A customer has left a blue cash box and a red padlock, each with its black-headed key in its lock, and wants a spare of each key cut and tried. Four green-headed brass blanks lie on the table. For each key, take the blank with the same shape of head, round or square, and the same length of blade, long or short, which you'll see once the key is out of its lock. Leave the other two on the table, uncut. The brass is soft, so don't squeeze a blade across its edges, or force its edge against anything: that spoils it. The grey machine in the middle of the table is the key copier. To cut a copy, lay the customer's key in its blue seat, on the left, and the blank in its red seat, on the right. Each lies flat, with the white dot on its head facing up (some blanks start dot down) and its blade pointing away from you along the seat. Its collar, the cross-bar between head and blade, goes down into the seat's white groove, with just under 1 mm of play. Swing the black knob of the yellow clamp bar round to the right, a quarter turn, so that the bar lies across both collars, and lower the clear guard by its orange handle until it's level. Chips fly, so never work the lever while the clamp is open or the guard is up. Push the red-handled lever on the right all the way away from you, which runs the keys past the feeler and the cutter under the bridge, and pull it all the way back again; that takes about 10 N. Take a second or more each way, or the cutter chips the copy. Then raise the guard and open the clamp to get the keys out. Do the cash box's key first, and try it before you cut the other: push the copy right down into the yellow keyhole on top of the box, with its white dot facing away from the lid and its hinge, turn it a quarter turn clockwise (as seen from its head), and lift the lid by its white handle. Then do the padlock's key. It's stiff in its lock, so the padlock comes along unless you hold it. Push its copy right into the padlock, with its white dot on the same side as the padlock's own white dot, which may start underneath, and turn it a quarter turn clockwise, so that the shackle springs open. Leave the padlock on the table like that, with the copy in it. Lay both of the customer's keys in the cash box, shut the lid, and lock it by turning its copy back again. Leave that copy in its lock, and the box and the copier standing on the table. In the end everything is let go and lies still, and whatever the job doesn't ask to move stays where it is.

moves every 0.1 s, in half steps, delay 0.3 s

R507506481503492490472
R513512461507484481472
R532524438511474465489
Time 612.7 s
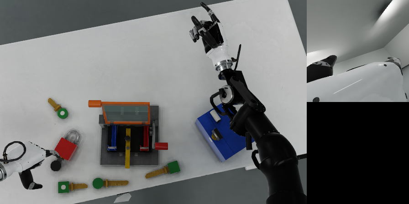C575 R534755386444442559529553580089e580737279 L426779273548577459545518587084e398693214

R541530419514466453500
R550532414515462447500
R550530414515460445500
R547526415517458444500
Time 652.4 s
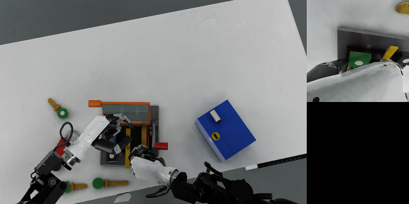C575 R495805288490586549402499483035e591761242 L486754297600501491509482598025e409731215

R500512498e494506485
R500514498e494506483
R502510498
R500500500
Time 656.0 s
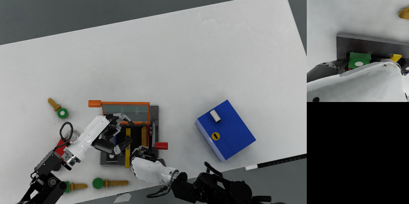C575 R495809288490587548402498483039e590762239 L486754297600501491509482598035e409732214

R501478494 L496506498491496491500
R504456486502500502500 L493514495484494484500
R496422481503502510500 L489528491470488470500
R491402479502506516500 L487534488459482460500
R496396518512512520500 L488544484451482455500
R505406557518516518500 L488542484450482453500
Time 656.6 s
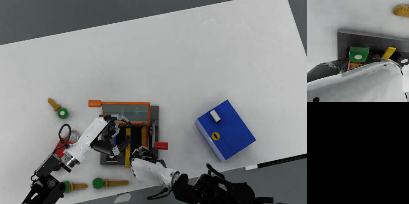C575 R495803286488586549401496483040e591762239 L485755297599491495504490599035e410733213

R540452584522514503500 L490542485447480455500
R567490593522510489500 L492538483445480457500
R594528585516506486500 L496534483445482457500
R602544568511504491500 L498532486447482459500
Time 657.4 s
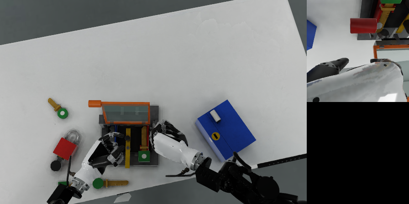C575 R513788308490574566401492494040e603757239 L479769293571449548494563577035e414741199

R523516507 L507522489447482455500
R510506503 L509520489447484455500e508506487
Re484512480 L511520489452484453500e511508489
Re481514475 L507518493454482452500
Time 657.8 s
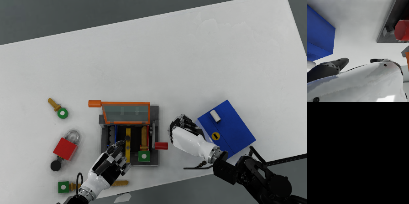C575 R525796313493574567400494496040e607756234 L479775291546454576510588547035e416743194

R499502496 L509520493452482449500
L511520491454482450500
L513520492456482448500
Re482512480 L513522494455482446500
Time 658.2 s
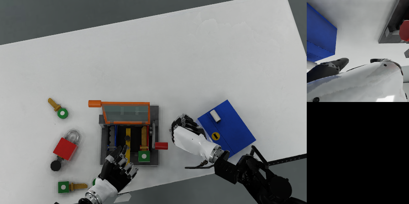C575 R526796313493574567400494496040e605757231 L479779290521474594538591516035e419745191

Re479514479 L509526495457482446500
L509526495459484446500e512508504
L509530495459482444500e503504508
L500528500460482448500
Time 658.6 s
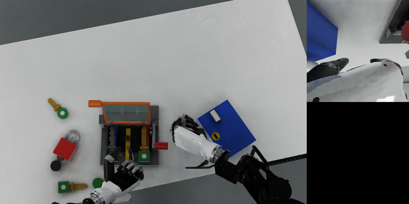C575 R526796313493574567400494496040e604758230 L480783289503503600569572496035e424748189

L502530498461482446500
L508530499461480444500
Re487508488 L509536509466482451500e507506525
Re487508488 L507540521471484460500e497504542
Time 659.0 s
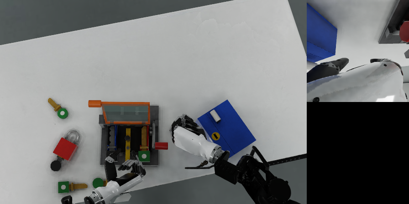C575 R526796313493574566400494496040e603758229 L481789289497533594593536490035e426750190

L493530539486490482500
L501522540
L507508525
L507498509e492496517
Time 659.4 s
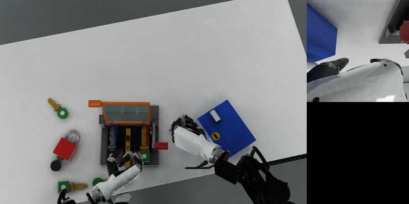C575 R526796313493574566400494496040e602759228 L481796291500555584600503498035e429752194

L506498501e489494509
L495496505
L498498502
hold
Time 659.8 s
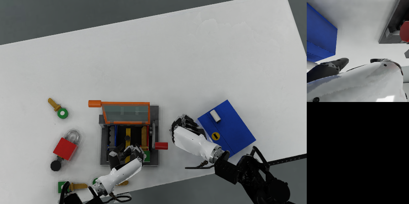C575 R526796313493574567400494496040e602759228 L483799295500556583600501499035e429752199

hold
hold
L501506508
L500510518
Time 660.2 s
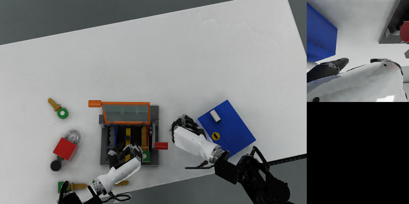C575 R526796313493574567400494496040e601759228 L482798295500555583600502499035e429752200

L503510525
L505508527e490490543
L503506521e484486542
L488500527
L494500513
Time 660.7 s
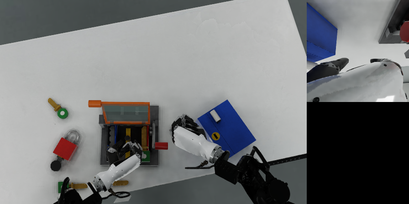C575 R526796313493574567400494496040e601759228 L483801298501556583600501499035e429752203

L501498506
hold
hold
L502498500502502500462
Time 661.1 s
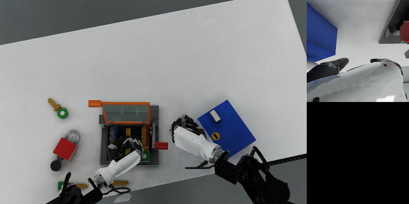C575 R526796313493574567400494496040e601759228 L482802301500555583600502499035e428751208

L502498500502502500462
L500500502500500500488
L500500502500500500490
L500500500500500500490
